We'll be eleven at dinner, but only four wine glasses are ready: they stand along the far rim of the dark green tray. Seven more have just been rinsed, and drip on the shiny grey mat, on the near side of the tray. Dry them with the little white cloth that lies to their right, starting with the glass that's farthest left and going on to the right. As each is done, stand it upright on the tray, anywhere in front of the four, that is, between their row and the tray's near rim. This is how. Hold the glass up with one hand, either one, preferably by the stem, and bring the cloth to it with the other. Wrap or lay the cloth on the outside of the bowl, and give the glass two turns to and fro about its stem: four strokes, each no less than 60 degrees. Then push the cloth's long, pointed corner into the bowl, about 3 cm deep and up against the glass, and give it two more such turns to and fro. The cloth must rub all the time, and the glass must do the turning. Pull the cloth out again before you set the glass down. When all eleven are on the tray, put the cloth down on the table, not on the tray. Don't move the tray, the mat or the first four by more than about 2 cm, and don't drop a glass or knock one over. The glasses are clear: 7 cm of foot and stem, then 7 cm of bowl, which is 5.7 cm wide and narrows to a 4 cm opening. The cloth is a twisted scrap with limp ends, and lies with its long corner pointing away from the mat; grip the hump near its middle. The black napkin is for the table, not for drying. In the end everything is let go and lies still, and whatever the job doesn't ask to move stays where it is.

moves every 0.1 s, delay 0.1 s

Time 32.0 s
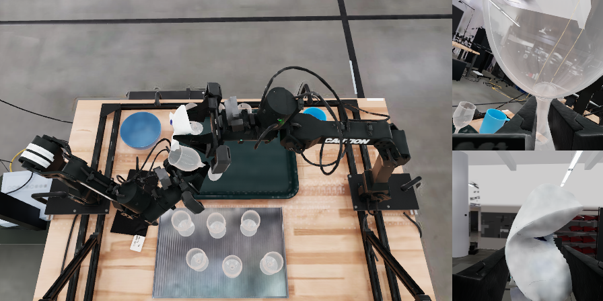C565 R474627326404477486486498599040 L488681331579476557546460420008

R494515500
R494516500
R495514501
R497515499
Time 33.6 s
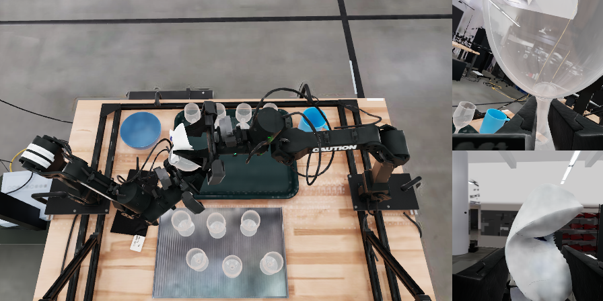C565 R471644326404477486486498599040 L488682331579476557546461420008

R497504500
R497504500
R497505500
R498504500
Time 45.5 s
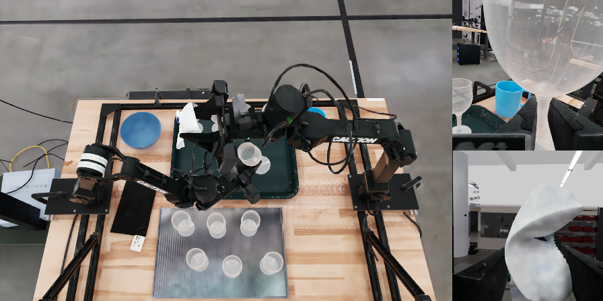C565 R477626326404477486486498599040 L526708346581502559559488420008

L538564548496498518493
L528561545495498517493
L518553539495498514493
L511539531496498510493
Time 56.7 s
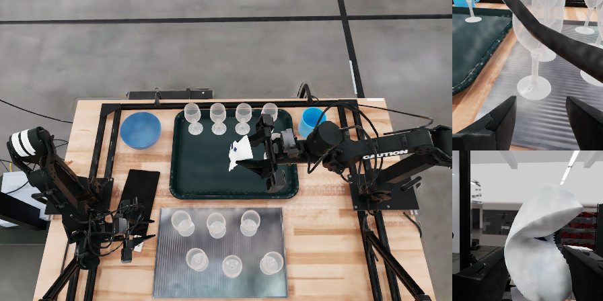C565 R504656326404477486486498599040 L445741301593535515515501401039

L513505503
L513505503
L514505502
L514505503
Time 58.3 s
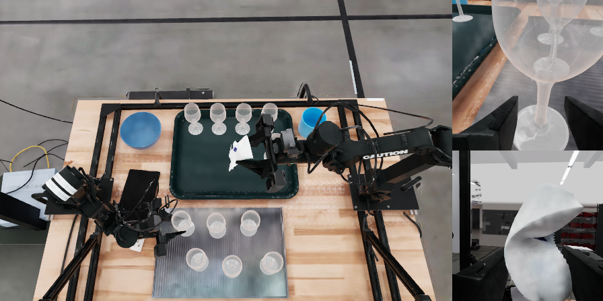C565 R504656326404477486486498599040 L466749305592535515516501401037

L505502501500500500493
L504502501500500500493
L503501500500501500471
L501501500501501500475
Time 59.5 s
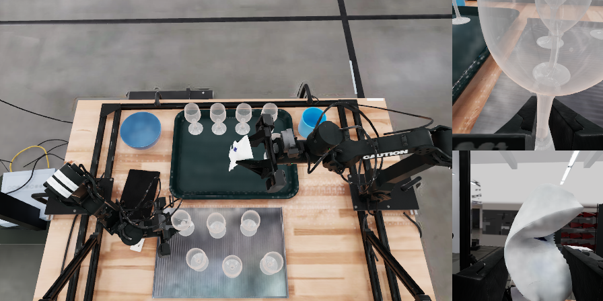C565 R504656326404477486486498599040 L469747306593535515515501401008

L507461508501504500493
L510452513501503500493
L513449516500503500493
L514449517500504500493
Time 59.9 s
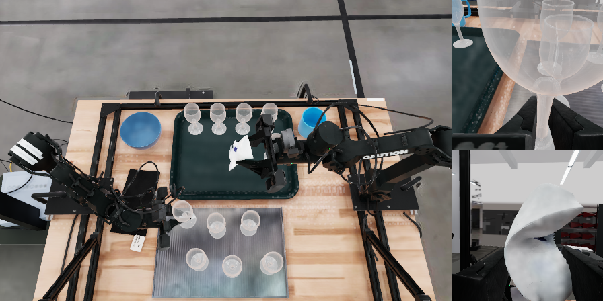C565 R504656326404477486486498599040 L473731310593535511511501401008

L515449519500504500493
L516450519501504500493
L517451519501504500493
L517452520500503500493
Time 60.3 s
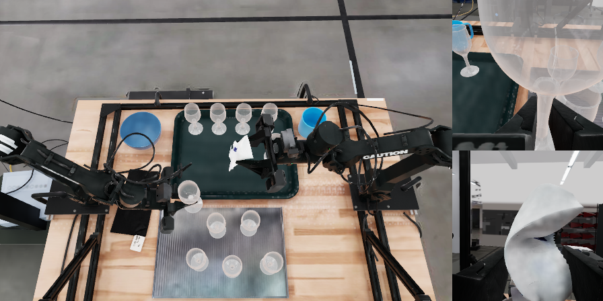C565 R504656326404477486486498599040 L479712317593536506506501400008

L517450520500503499493
L517451521500504499493
L518451521501504499493
L518453521500504500493
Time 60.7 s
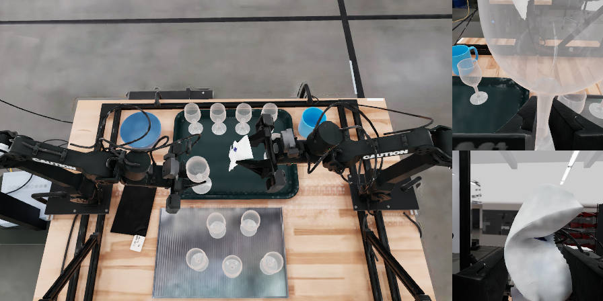C565 R504656326404477486486498599040 L487692326594535502502501400008

L511471512
L503490504
hold
hold
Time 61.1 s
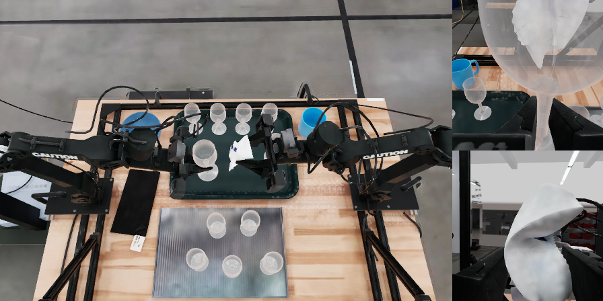C565 R504656326404477486486498599040 L491683330594535499499501400008

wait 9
R495497500 L500500500499496497493
R490494501 L500499501498492494493
R488491501 L500500501497490493493
R491495501 L500500501498493495493
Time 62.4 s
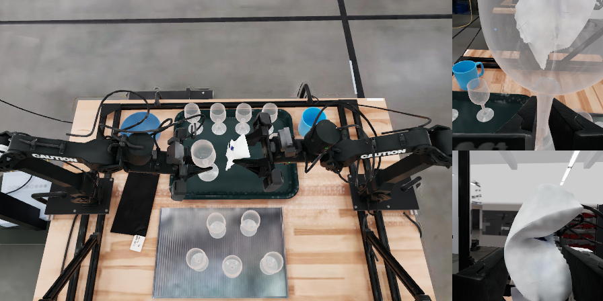C565 R502655326404477486486498599040 L491683330595532504504500400008

R492494500 L500500501498494496493
R490493501 L500500501498492495493
R488491501501499501500 L499500501497490493493
R491495500 L499499501498493495493
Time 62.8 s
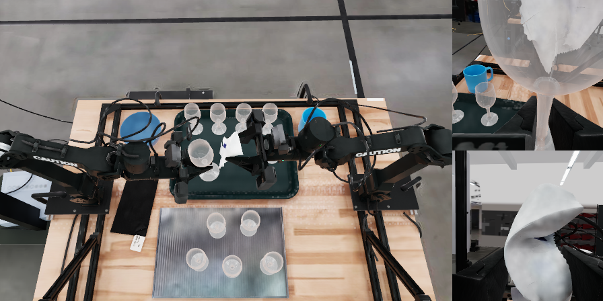C565 R497652326404476486486498599040 L490683330596523515516496401008

R492495501 L500501502498493496493
R490493501 L500500501498492494493
R487491501 L499501501498490493493
R491495501 L500500501498494495493
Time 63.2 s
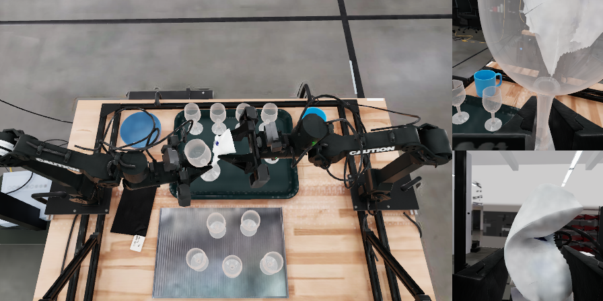C565 R493649326404476485485497599040 L490682331596516525526492404008

R492495501 L500500501498494496493
R491495501 L500500501498493495493
R490493501 L499501501498492495493
R491494500 L500501501498493496493
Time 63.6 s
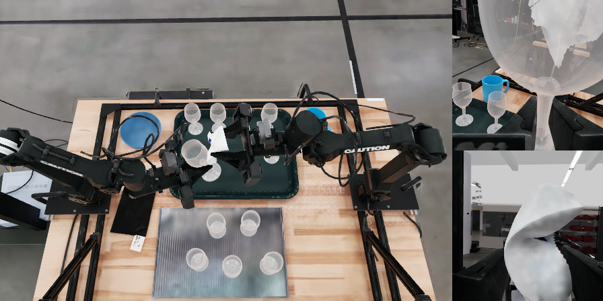C565 R490647326404476485485497599040 L490682331594510534535488407008

R494497501 L500501501498496497493
R495497501500499501500 L500501500499496497493
R494497501 L500501499499496497493
R493496501 L499501500498495497493
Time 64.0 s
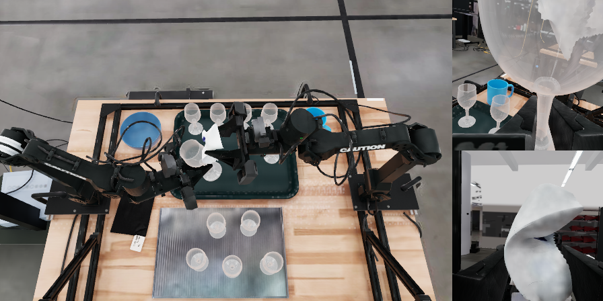C565 R488646327404476485485497599040 L490682331592506539539484409008

R494496501 L499501501498495497493
R495497500 L500501500499496497493
R495498500 L500502500499496498493
R495497500 L500501500499497498493
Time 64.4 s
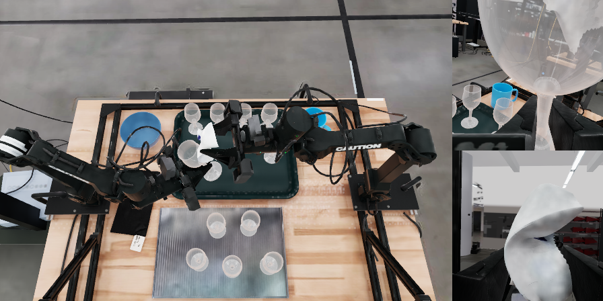C565 R485644327404475484484496599040 L489682332589502546545480413008

R497499501
L499500501498493495493
L499501501497487491493
L499501500501498494493
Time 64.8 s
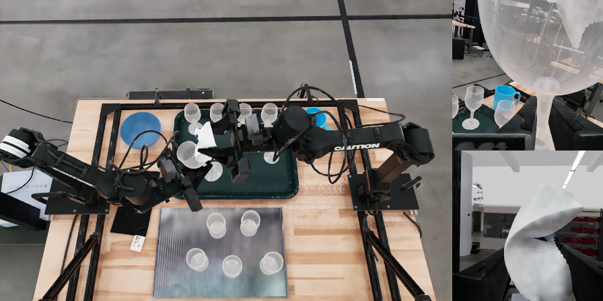C565 R484643327404475484484496599040 L489682332585498552550476417008

L500499499507511498493
L502501497511519500493
L501500497511519500493
L501499497511518500493
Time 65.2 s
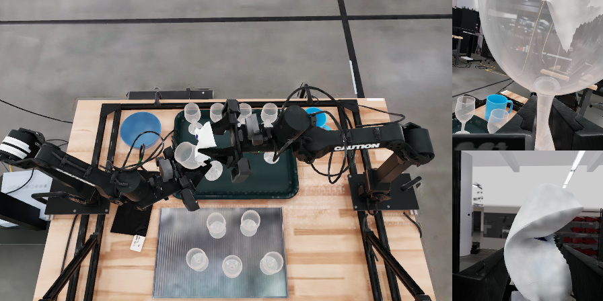C565 R484643327404475484484497599040 L489681332591491540538481409008

L501500496511518500493
L501500496511519500493
L500501496511519500493
L500500497511519500493
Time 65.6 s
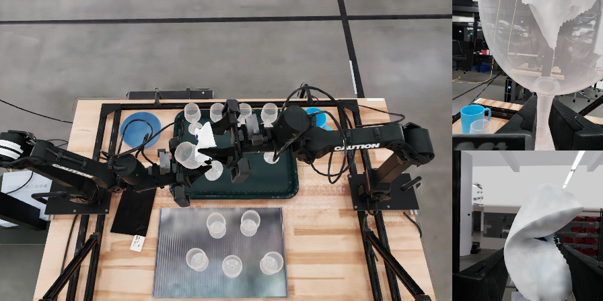C565 R484643327404475484484497599040 L490681330598487514513495401008

L500500497511518500493
L500500496511519500493
L500501496511519500493
L500501497511519500493
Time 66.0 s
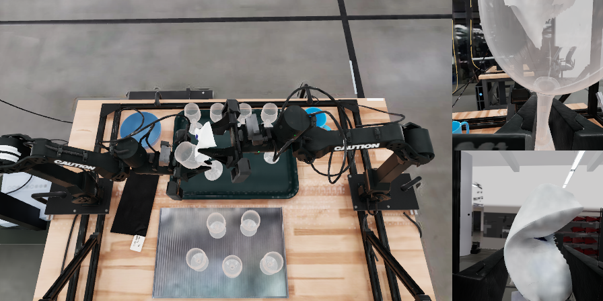C565 R484643327404476484484497599040 L490681329598487486487509401008

L499500496511519500493
L499500496511519500493
L499501497511519500493
L499502498510518500493
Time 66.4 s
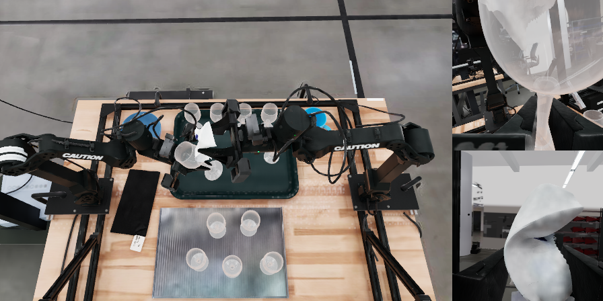C565 R484643327404476484484497599040 L490681328592491462465521409008

L499501497510518500493
L500501499502504500493
L500500501494490500493
L502500503489481501493
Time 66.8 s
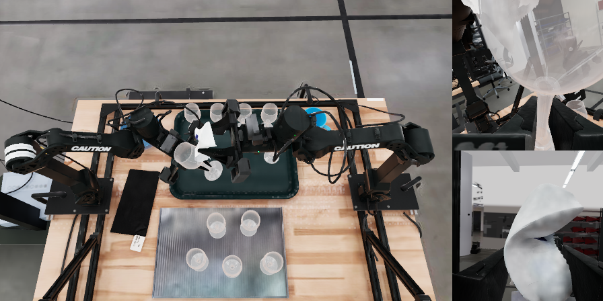C565 R484643327404476484484497599040 L490681327584494447450529418008

L501500503489481500493
L501500502489482500493
L500500504489481500493
L500500504489481500493
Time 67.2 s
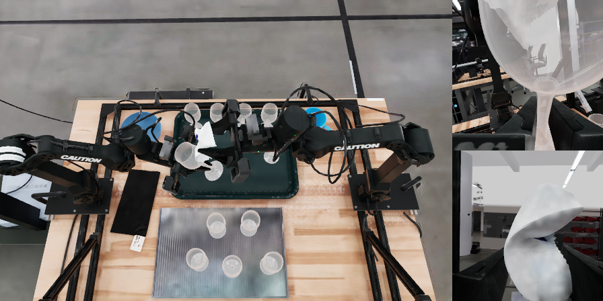C565 R484643327404476484484497599040 L490681328594489468470518406008

L500501503489482501493
L500501503489482501493
L500501504490481500493
L500501504490481500493
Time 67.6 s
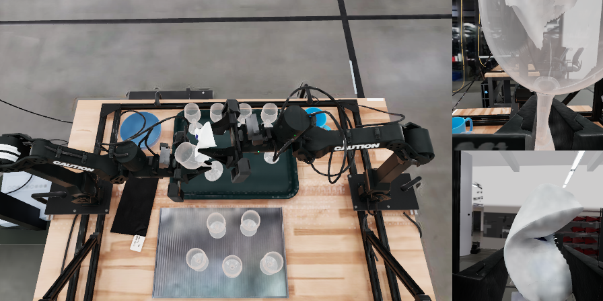C565 R484643327404476484484497599040 L490681329599487495495504400008

L499501504489481500493
L499501503489481500493
L499501503489481500493
L499501503489481501493
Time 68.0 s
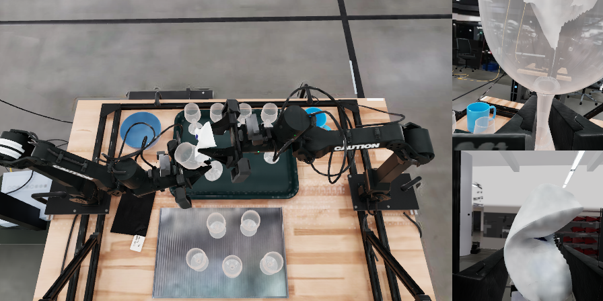C565 R484643327404476484484497599040 L490681331596488526525489404008

L499501503489482501493
L499502504489482500493
L499502502490482500493
L499501502494488500493
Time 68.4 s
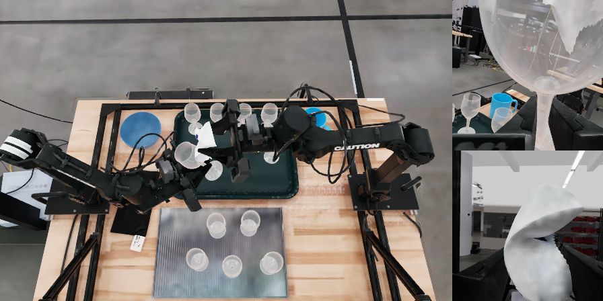C565 R484643327404476484484497599040 L489681332586494551548476416008

L499501501498495501493
hold
hold
hold
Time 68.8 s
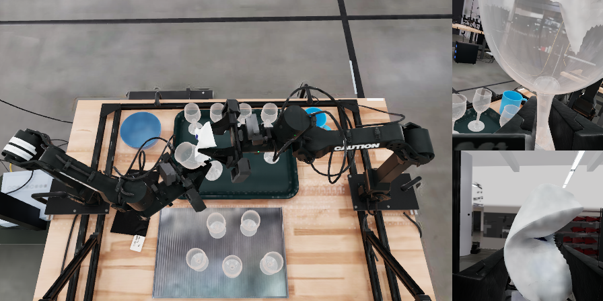C565 R484643327404476484484497599040 L489682332582496558555473421008

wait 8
L501499499504508499493
L502498498508515499493
L502499498511519500493
L501500497511519500493
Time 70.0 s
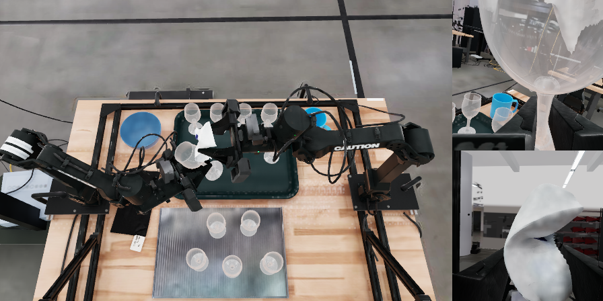C565 R484643327404476484484497599040 L489681332588492546543478413008

L501500497511518500493
L500500496511519500493
L501500497511519500493
L500500497511519500493
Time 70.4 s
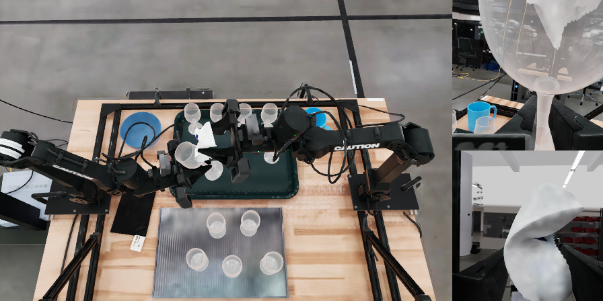C565 R484643327404476484484497599040 L490681331597488520519491402008

L500500496511519500493
L500500497511518500493
L500500497511518500493
L500500497511519500493
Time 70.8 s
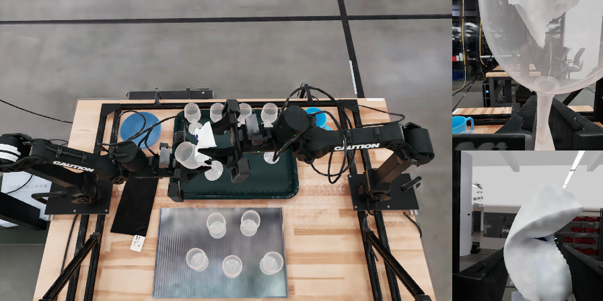C565 R484643327404476484484497599040 L490681330599487493493505400008

L500500496511519500493
L499500497510518500493
L499501497510518500493
L499501497511519500493
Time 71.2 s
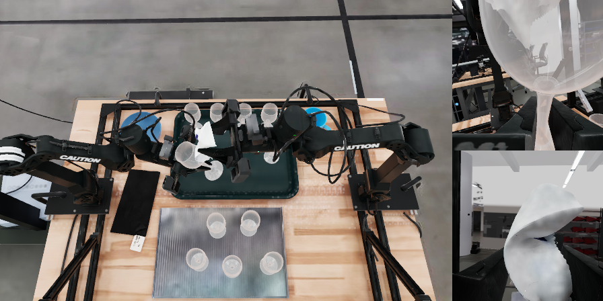C565 R484643327404476484484497599040 L490681328594490466468518407008

L499501497511519500493
L499501497511519500493
L499500499502504500493
L500499501494489500493
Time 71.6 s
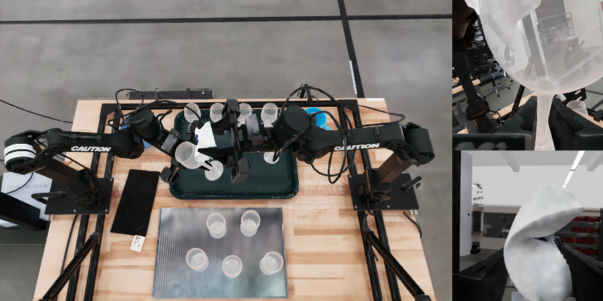C565 R484643327404476484484497599040 L490681327583496444448530420008

L501500503489481500493
L501500504489481500493
L501500503489482500493
L500500503489482500493
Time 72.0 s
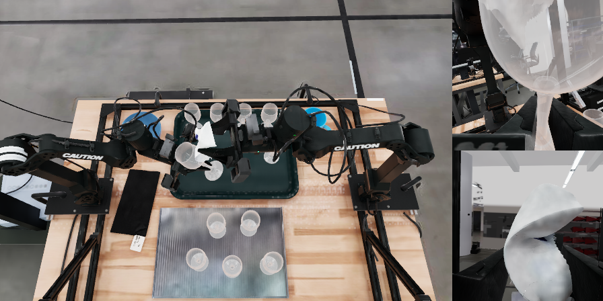C565 R484643327404476484484497599040 L490681328593490465468519407008

L500500504489481500493
L500500503489482500493
L500500504489481500493
L500501504489481500493
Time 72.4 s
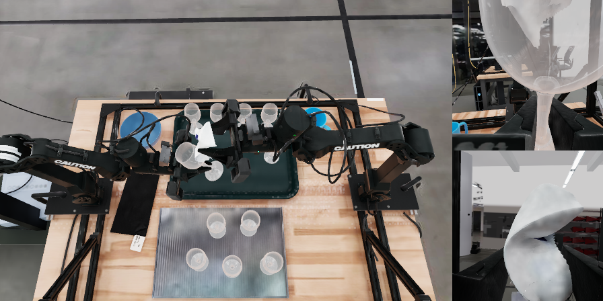C565 R484643327404476484484497599040 L490681329599487492492506400008

L499500504489481500493
L499501504489481500493
L499500503489482500493
L499501504489481501493
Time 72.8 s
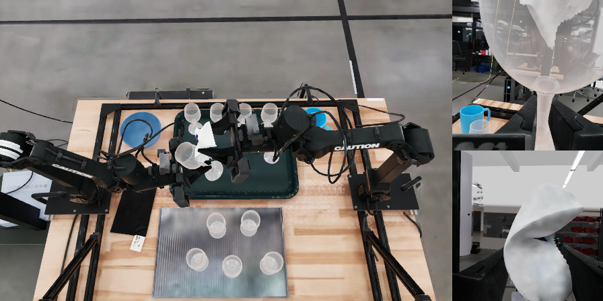C565 R484643327404476484484497599040 L490681330598487516516494401008

L499501504489481500493
L499501503490481500493
L499502503490482500493
L499500503489482500493
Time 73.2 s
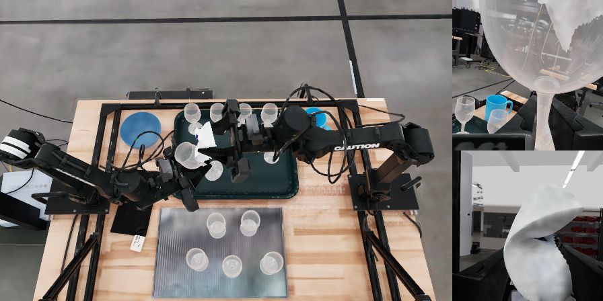C565 R484643327404476484484497599040 L489681332589492546543479412008

L499501502493489500493
L499500501498496500493
hold
hold
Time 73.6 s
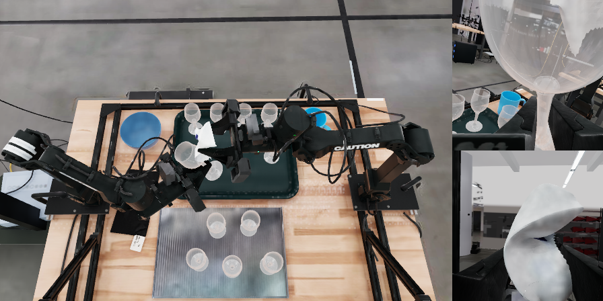C565 R484643327404476484484497599040 L489681332582496557554472420008

hold
hold
R498494500 L500501500500499499493
R495489498 L500500500500500496493
R494486499 L500500500500500495493
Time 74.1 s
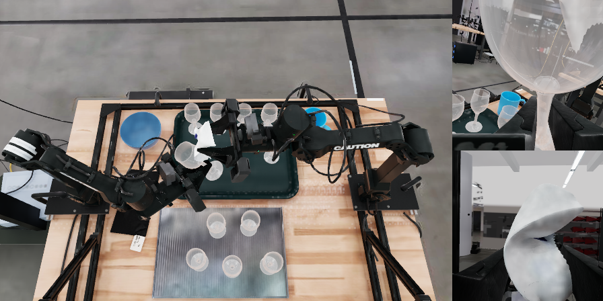C565 R484643327404476484484497599040 L489682332582495557554472420008

R494486500 L500499500500500494493
R495486500 L500500500500500495493
R495486499 L499500500500500495493
R496487500 L500500499500500496493
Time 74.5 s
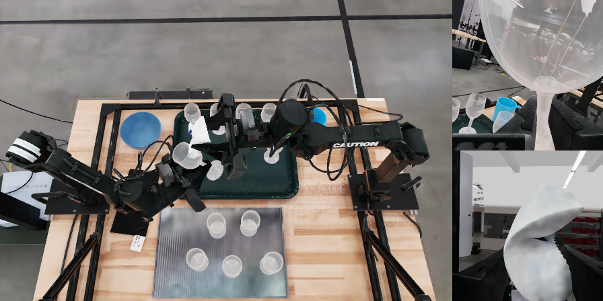C565 R481637326404476484484497599040 L489681332581489557552468420008

R494488501 L500499499500500495493
R491489500 L500500500500500494493
R490488501 L499500500500500494493
R491488501 L499500500500500495493
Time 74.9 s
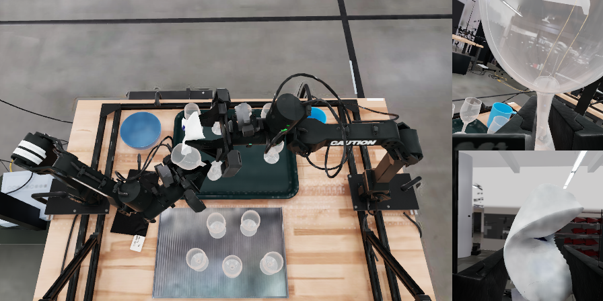C565 R478632326404476484484497599040 L489681332580483557549464420008

R491488501 L500500499500500495493
R490488501 L500499499500500494493
R494491500 L499500500500500496493
R495502500
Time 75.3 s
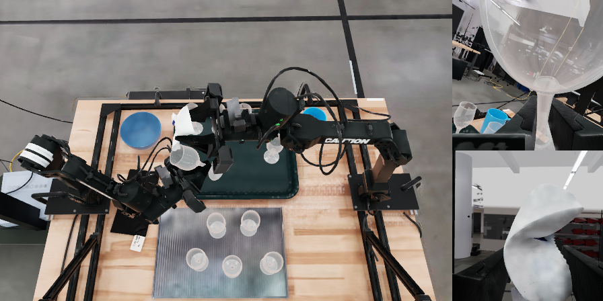C565 R475627326404476484484497599040 L489681332579477557546461420008

R495511500
R494515500
R495515500
R495513501
